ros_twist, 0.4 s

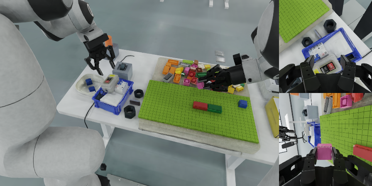R 492 -120 139, -2 84 -54, -4 -54 -84, 30. L 469 321 136, -15 -40 -90, -80 58 -12, 56. Camera -115 2 679, 65 18 -74, 26 -96 0

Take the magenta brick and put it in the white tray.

right_twist: {linear: {x: 0.019, y: 0.190, z: 0.047}, angular: {x: 0.95, y: 0.01, z: 0.01}}
right_gripper: {position: 0.000}
left_twist: {linear: {x: 0.033, y: -0.273, z: 0.032}, angular: {x: -1.07, y: 0.49, z: 0.48}}
left_gripper: {position: 0.056}
